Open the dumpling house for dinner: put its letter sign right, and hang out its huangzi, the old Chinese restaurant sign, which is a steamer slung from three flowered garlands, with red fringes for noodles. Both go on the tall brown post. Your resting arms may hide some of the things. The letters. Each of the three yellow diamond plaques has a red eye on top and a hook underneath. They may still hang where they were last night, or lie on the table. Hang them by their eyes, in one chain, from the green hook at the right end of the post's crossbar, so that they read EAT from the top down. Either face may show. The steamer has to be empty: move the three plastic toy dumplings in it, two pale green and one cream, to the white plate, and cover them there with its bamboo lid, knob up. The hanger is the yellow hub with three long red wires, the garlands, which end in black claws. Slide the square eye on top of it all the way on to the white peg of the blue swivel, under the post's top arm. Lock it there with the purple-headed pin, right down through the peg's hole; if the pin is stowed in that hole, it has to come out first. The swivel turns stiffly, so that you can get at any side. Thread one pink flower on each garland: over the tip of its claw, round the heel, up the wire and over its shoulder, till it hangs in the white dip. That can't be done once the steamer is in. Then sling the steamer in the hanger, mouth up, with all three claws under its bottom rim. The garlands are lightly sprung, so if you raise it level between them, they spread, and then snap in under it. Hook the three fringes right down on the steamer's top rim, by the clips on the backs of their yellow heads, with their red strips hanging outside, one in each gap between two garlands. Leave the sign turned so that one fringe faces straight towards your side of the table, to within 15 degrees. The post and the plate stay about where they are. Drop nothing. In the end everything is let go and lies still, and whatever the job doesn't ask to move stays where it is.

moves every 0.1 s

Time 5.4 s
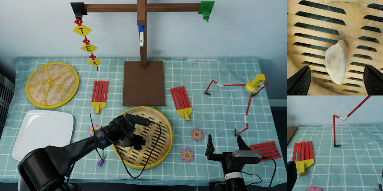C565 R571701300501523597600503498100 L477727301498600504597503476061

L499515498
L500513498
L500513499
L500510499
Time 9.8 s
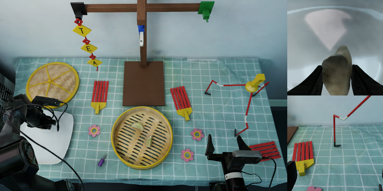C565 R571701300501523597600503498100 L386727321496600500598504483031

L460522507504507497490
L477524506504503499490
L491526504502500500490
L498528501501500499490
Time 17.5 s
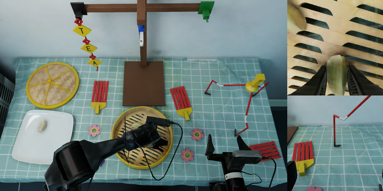C565 R571701300501523597600503498100 L499734303500599512598502482023

L500500500500500500486
L500500500500500500486
L500500500500500500486
L498485497499500501490
L496471495499500502490
L491464496498501500490
L487462498498502498490
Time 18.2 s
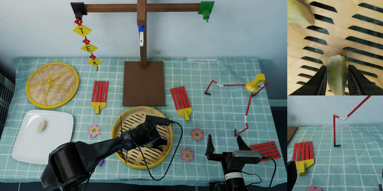C565 R571701300501523597600503498100 L498728303499599511598503483023

L469468499496503496490
L450474500494503496490
L431481499492502498490
L423485499492501499490
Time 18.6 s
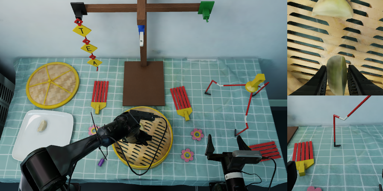C565 R571701300501523597600503498100 L481720304502600505598499482023

L420489499494501499490
L419491499495502499490
L419495498497503499490
L420498498498503500490
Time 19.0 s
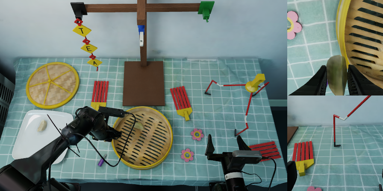C565 R571701300501523597600503498100 L453718305503600501599498483023

L420501497499504501490
L420503498500504501490
L420505497501504502490
L420506497502505503490
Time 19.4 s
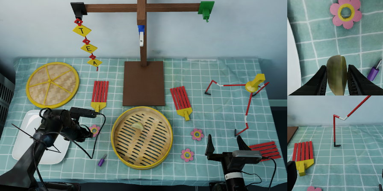C565 R571701300501523597600503498100 L426720305502600499599498483023

L419508497504505503490
L418509497505505504490
L419512498507505503490
L419515497506505503490
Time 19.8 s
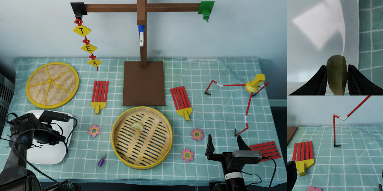C565 R571701300501523597600503498100 L399723304499600505598502481023

L428518495506504501490
L437520496507502499490
L457522500507500499490
L472524503505499500490
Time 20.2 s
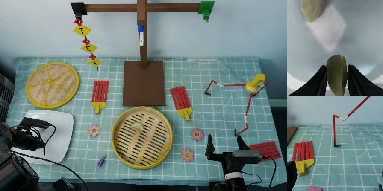C565 R571701300501523597600503498100 L380730302500599510598502480023

L489526503
L499528500500499499490
L502520499
L502510500
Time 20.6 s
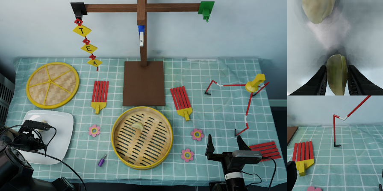C565 R571701300501523597600503498100 L379738302500599511598502482023

L501503501
L502501501
L502501501
L502501501
L502501500
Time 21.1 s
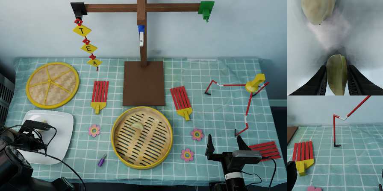C565 R571701300501523597600503498100 L379738302500599511598502482023

hold
hold
hold
hold
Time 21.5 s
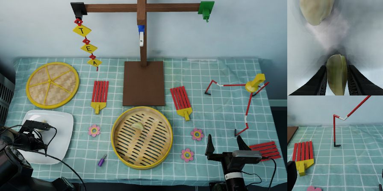C565 R571701300501523597600503498100 L379738302501599511598502481023

L500500500500500499538
L500500500500500499538
L500500500500500500528
L498499501501500501509
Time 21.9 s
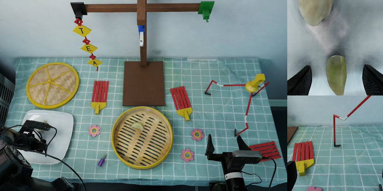C565 R571701300501523597600503498100 L379738303501599511598501481059

hold
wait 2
L502484498499500499500
L504469496498500498500
L512461501497513501500
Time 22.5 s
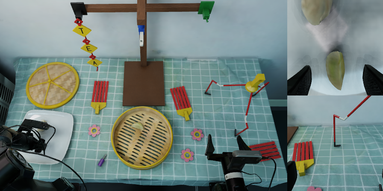C565 R571701300501523597600503498100 L380734302502599511598501480059

L520460505497525504500
L538466511497538504500
L552469514496544503500
L567474516497547501500
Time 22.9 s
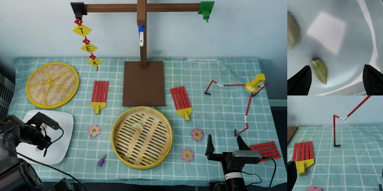C565 R571701300501523597600503498100 L393723307503600508583502444060

L575478517497547499500
L580482517499545497500
L582484516499543495500
L584485516501540494500
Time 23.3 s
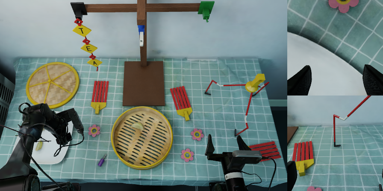C565 R571701300501523597600503498100 L420718313509600503544499410060

L585487515501538494500
L586490514501536494500
L586493513501534495500
L586495512502530495500
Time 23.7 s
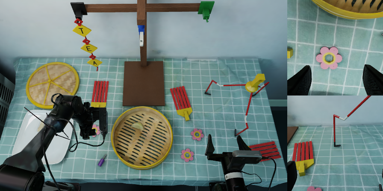C565 R571701300501523597600503498100 L449715318516599501505500400060

L586497511502527496500
L584502511501521497500
L583507511501516497500
L568509509500510498500
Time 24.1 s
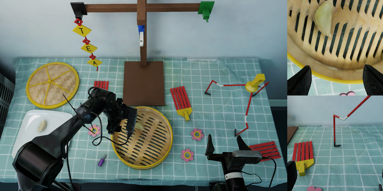C565 R571701300501523597600503498100 L476717321519598497479501402060

L555509507500506498500
L532505505
L516501503
L506499501
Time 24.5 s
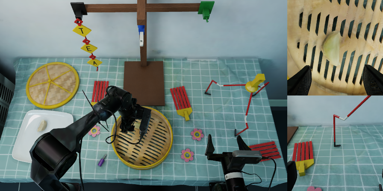C565 R571701300501523597600503498100 L486719322519598496474501403060

L504498501
L503498501
L503498501
L502499501
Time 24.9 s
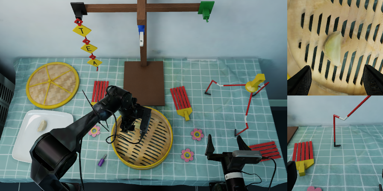C565 R571701300501523597600503498100 L486719322520598496475501403060

L502499501
hold
hold
hold
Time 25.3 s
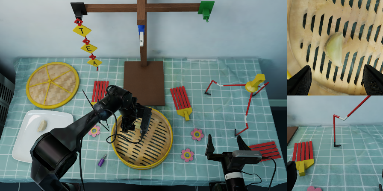C565 R571701300501523597600503498100 L487718323520598497476502403060

L504511500501501499500
L508521502501503499500
L507521501501503499500
L504522499
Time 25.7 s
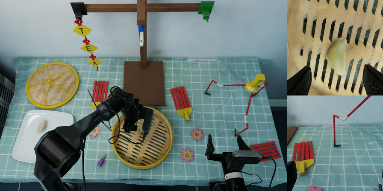C565 R571701300501523597600503498100 L489723323521598497475502403060

L502520497
L501516498500502501500
L501515498
L501513498
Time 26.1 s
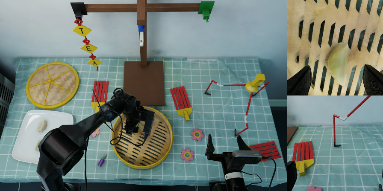C565 R571701300501523597600503498100 L490728323521598497474503403060

L500513498
L499510498
L498509497
L499510497
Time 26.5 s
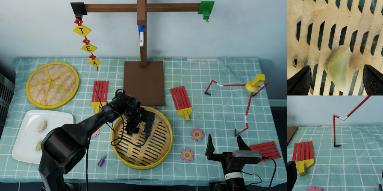C565 R571701300501523597600503498100 L490730323521598497474503403060

L499511496499502501500
L499512496
L498509496
L498506497
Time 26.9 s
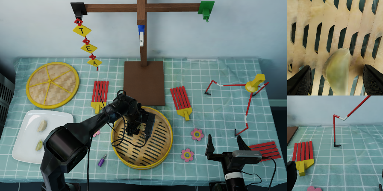C565 R571701300501523597600503498100 L491733322520598497474502403060

L498503497
L498503497
L498503498
L497503498
L498502498
L498501499
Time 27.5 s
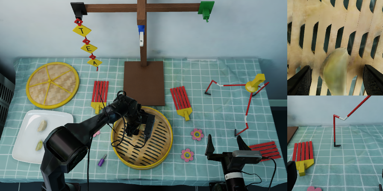C565 R571701300501523597600503498100 L490734322520598496473502404060

hold
hold
hold
L500500500500500500460
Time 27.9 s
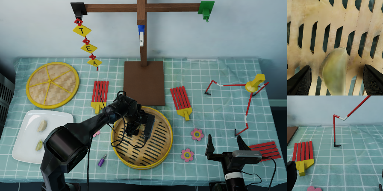C565 R571701300501523597600503498100 L490734321520598496472502404053

L500500500500500500460
L500500500500500500462
L500500500499500500479
L500500500499500500479
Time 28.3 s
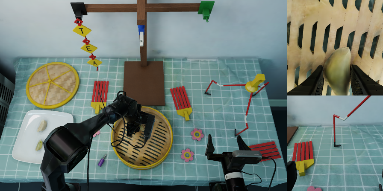C565 R571701300501523597600503498100 L490734321520598496472502404030

L500500500500500500479
L497486499499500500490
L493472498498500501490
L487462499499500500490
L481458502501499498490
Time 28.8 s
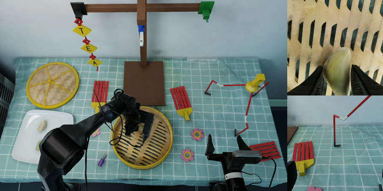C565 R571701300501523597600503498100 L488727321520598494472500404030

L462462501502496498490
L446467498501493498490
L430479494499489500490
L423487492498487500490
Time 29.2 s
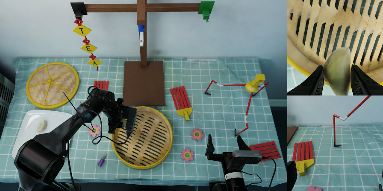C565 R571701300501523597600503498100 L471718322522597497482501402030

L420496491498485501490
L420500490498483501490
L421504490498482502490
L421507490499481502490
